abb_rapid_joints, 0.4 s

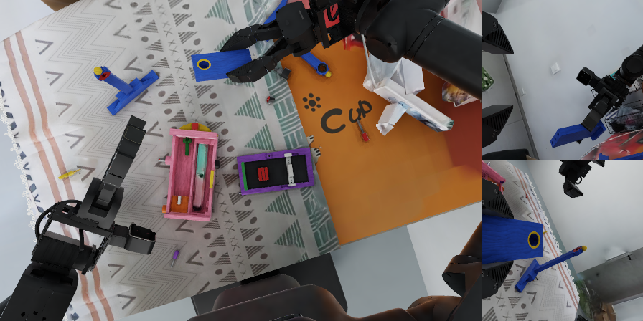R joints -70 -60 90 -87 -79 9 61, 458 -96 167, -9 95 -29, 90 -5 -43, 56. L joints -100 90 -141 -150 -56 30 18, 372 83 298, 69 -71 16, 37 15 -92, 68. Camera 271 -55 808, -1 -1 -100, -31 -95 1
T_ROB_R: MoveAbsJ [-70.4,-59.9,90.1,-86.9,-78.9,9.4,61.3], vmax, fine, tool0;
T_ROB_R: g_MoveTo 55.9;
T_ROB_L: MoveAbsJ [-100.5,89.8,-140.7,-150.5,-55.9,30.2,18.0], vmax, fine, tool0;
T_ROB_L: g_MoveTo 67.7;

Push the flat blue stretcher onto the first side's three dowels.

T_ROB_R: MoveAbsJ [-67.9,-59.3,91.6,-80.2,-65.4,-4.5,61.6], vmax, fine, tool0;
T_ROB_R: g_MoveTo 15.7;
T_ROB_L: g_MoveTo 68.6;
